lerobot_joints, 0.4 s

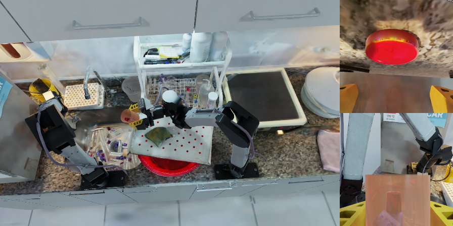R joints 52 103 56 46 -47 -6, 195 145 235, -17 99 0, 98 17 9, 50. L joints 32 103 63 -38 -36 111, 245 575 56, -17 58 -79, -97 -26 2, 72. Camera -197 -5 967, 48 -1 -88, -6 -100 -2
{"right_j1.pos": 52.4, "right_j2.pos": 103.5, "right_j3.pos": 56.4, "right_j4.pos": 46.0, "right_j5.pos": -47.2, "right_j6.pos": -6.2, "right_grip.pos": 53, "left_j1.pos": 31.6, "left_j2.pos": 103.3, "left_j3.pos": 62.7, "left_j4.pos": -38.3, "left_j5.pos": -35.6, "left_j6.pos": 110.8, "left_grip.pos": 76}

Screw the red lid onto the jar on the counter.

{"right_j1.pos": 52.4, "right_j2.pos": 103.5, "right_j3.pos": 56.4, "right_j4.pos": 46.0, "right_j5.pos": -47.2, "right_j6.pos": -6.2, "right_grip.pos": 31, "left_j1.pos": 31.4, "left_j2.pos": 105.2, "left_j3.pos": 61.6, "left_j4.pos": -35.4, "left_j5.pos": -35.5, "left_j6.pos": 110.5, "left_grip.pos": 77}
